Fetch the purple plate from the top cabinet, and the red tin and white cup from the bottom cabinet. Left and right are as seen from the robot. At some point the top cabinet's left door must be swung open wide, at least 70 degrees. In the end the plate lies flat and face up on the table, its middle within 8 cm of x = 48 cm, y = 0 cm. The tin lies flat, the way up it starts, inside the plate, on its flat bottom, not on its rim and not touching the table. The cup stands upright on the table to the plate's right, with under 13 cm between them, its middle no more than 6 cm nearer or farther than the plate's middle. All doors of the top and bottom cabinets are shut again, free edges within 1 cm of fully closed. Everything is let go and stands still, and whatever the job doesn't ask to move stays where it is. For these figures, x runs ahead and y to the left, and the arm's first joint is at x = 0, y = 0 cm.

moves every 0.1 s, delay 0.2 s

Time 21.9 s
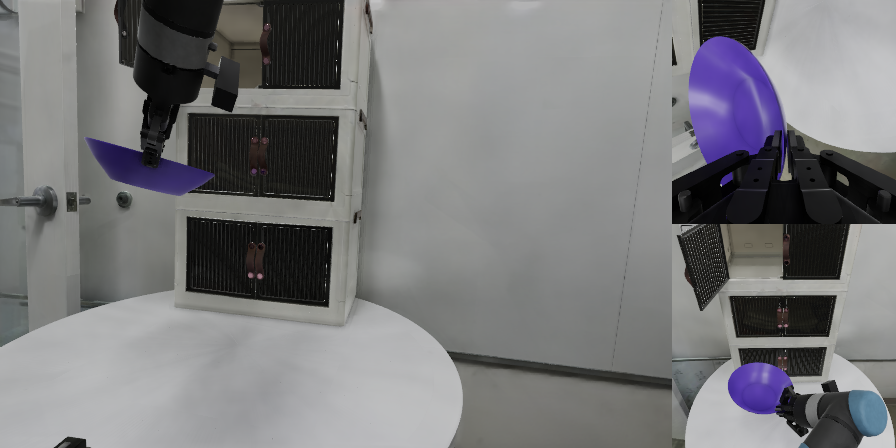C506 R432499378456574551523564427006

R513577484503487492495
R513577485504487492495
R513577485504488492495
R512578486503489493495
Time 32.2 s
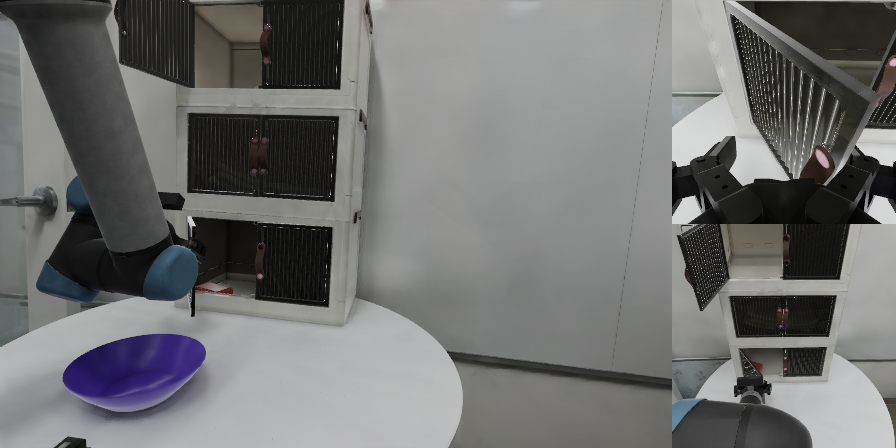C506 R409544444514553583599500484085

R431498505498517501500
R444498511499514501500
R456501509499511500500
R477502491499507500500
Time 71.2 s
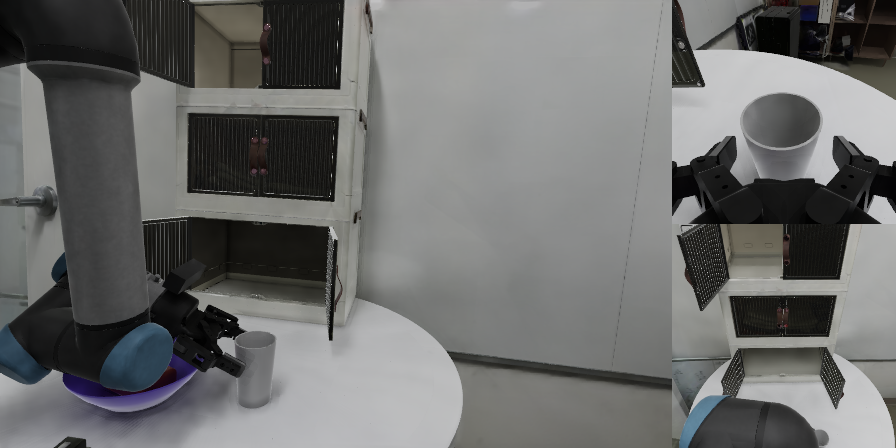C506 R468567383588548503504499400085

R489455509500486503500
R506453516499475504500
R516452520499470504500
R527459525499465503500
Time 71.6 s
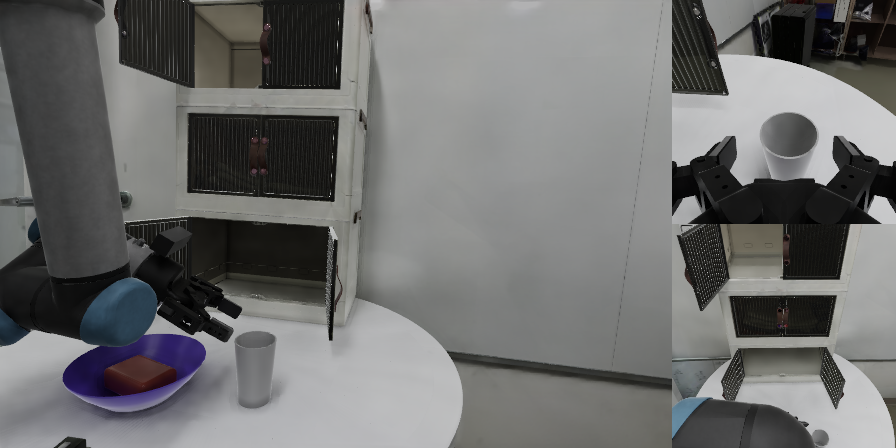C506 R464552385584552517520499402085

R530465526500465502500
R535475526500464501500
R537480526500464500500
R539485527500464499500
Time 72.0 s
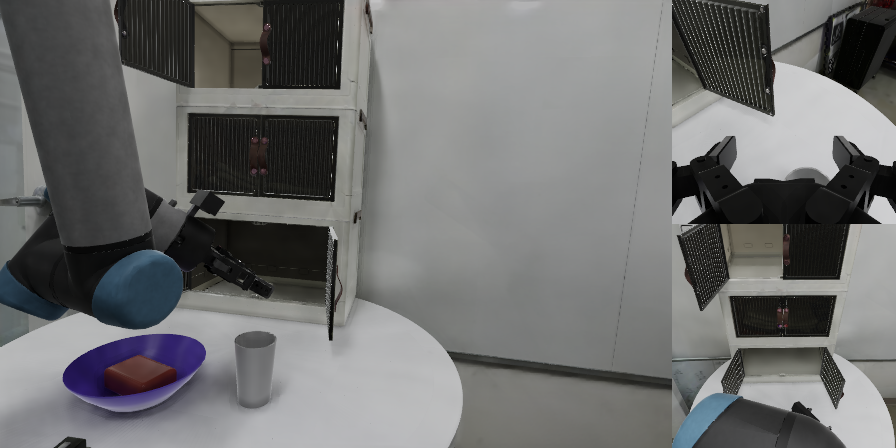C506 R475540394566555550561500420085

R540486528501465499500
R540486529501465500500
R540485530501466500500
R532486540501472499500
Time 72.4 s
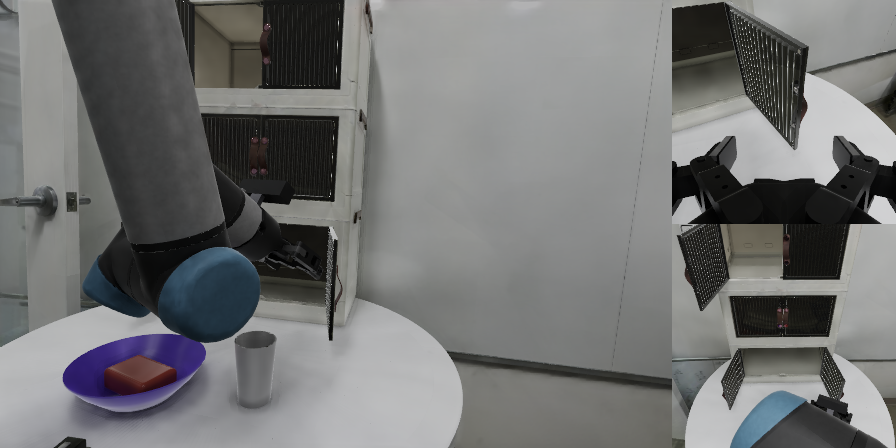C506 R489536405537555575589500455085

R525487550501479499500
R511492551500489499500
R501494546500495500500
R480497527
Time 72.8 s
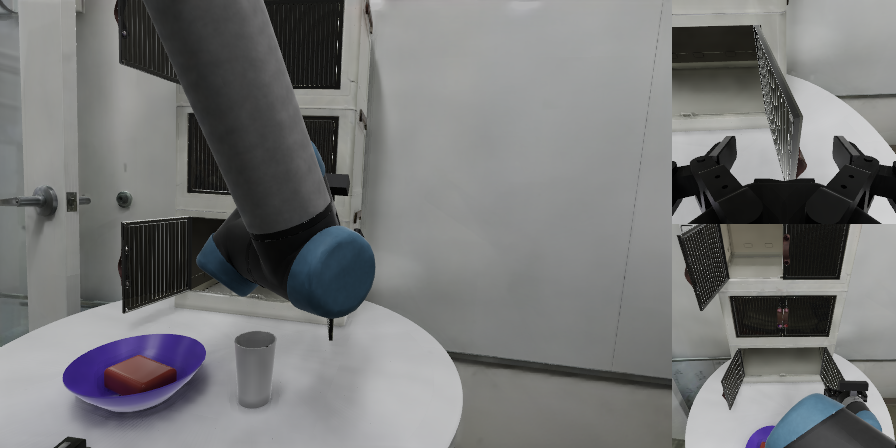C506 R500532421515555583598500483085

R466499512
R443500504
R431498508
R424496521
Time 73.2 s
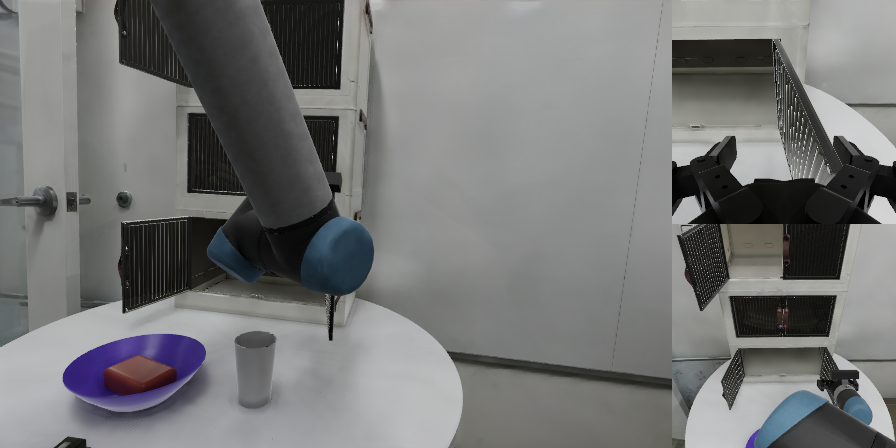C506 R490532427514555582599500483085

R428496531
R436496547
R443498555
R458498566
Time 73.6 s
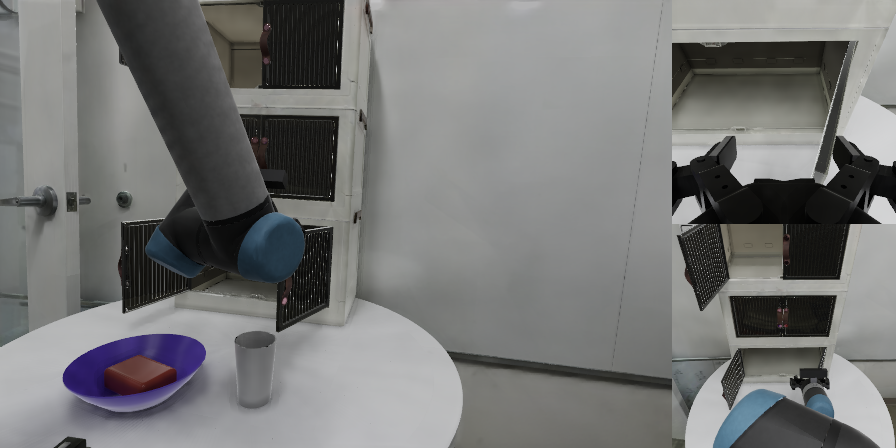C506 R464532437514555583599500483085

R468499569
R483500560
R490501548
R491498524
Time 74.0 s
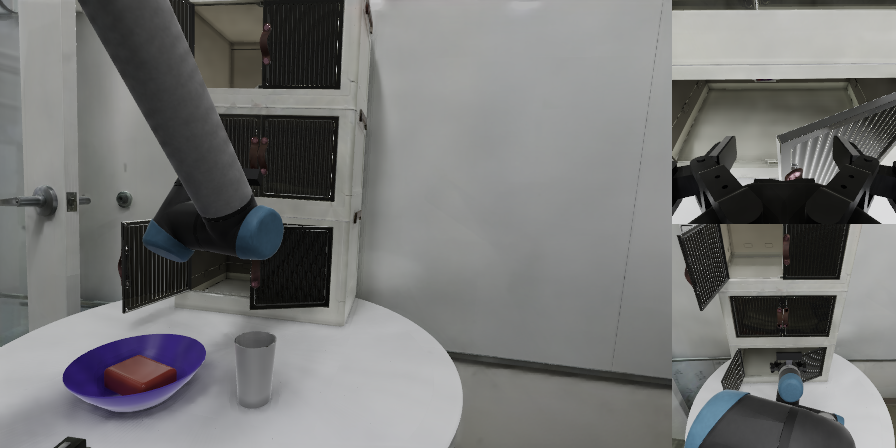C506 R452531461514554583599500483085

R486494509
R470484488
R457474479
R441468470
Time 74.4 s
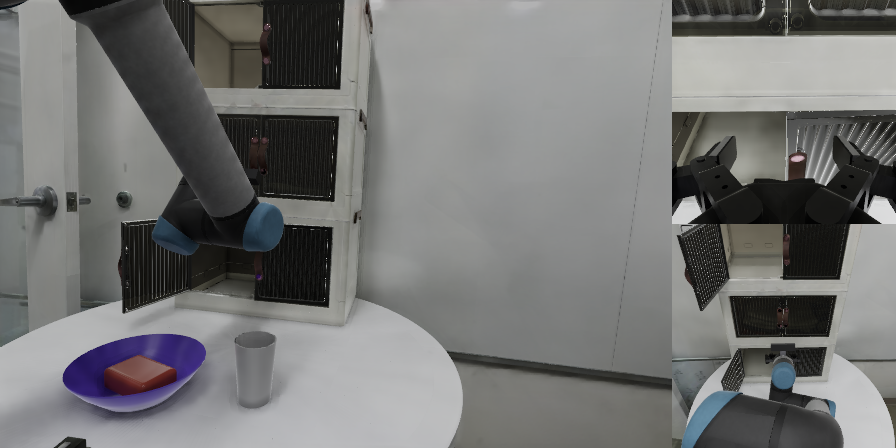C506 R448530466514555582599500483085

R435468470
R428475472
R425482475
R422491479
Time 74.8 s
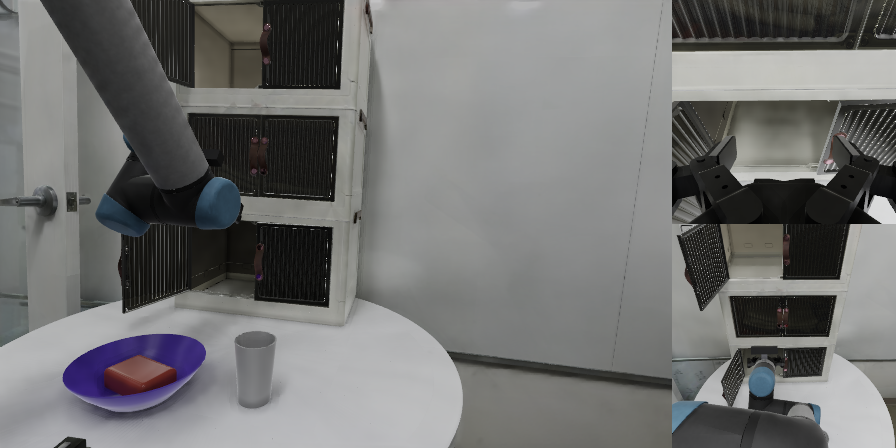C506 R426520455514555582599500483085

R422494480
R434499485
R445502487
R468518495
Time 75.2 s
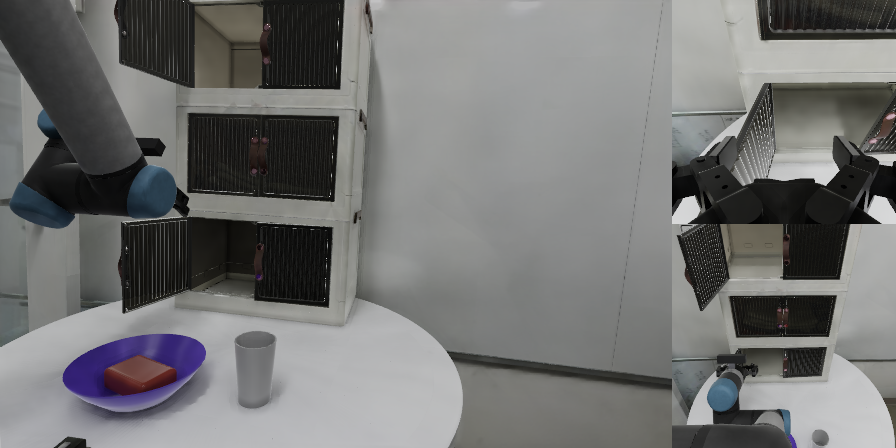C506 R399519448514555582599500483085

R483533499
R504534498
R513524493
R536511485
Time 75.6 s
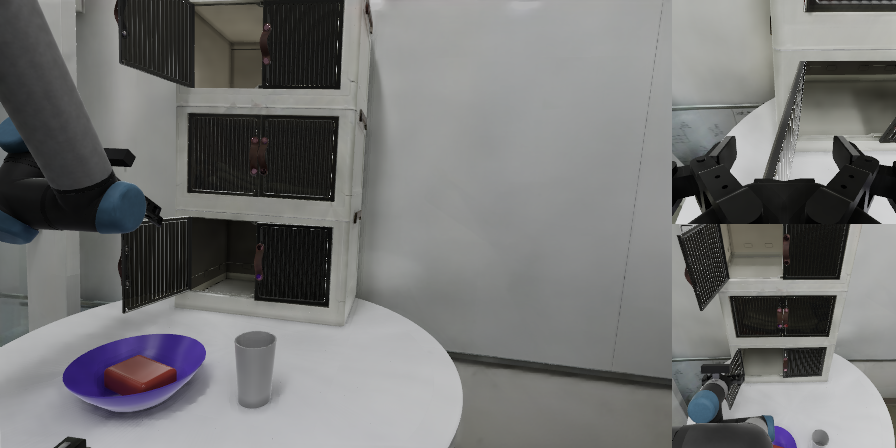C506 R392528447514555583599500483085

R551506479
R568500484
R573498492
R576497510
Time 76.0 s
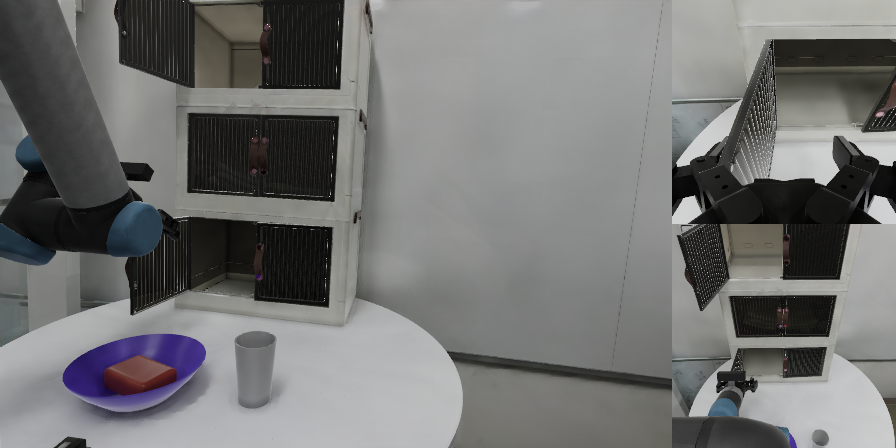C506 R409532441514555582599500483085

R573497520
R566497538
R560499546
R545500553
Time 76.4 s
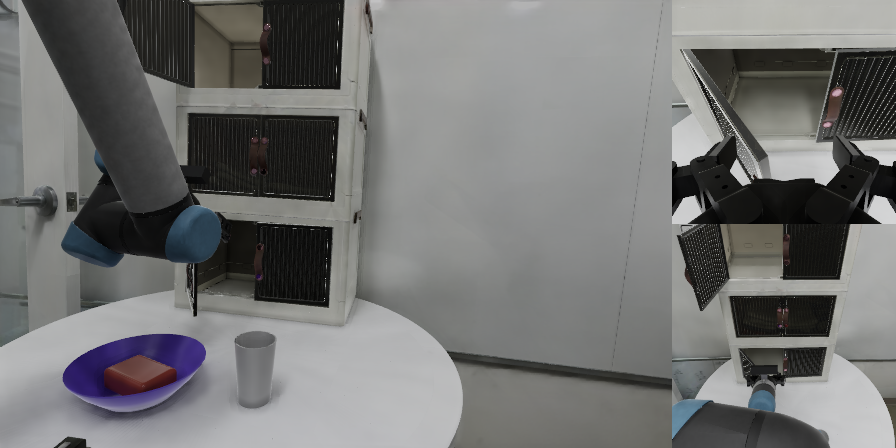C506 R436531447514555583599500483085

R534500553
R519500542
R511501530
R503501513
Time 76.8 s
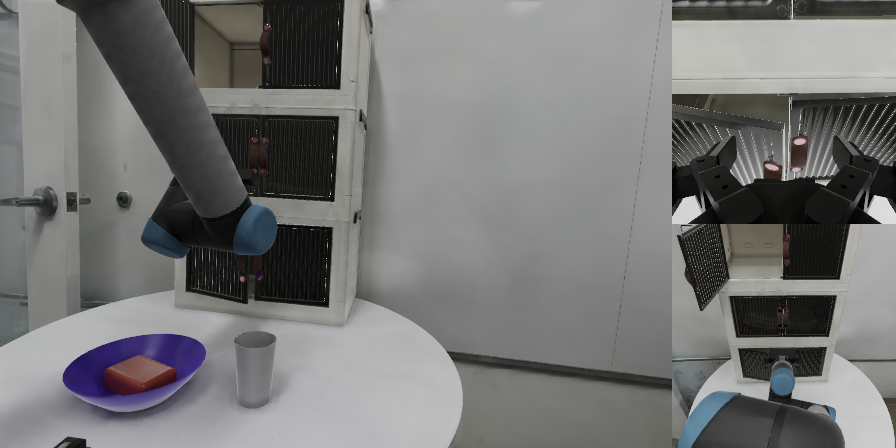C506 R450531466514554583599500483085

R500501505
R498500500
hold
hold
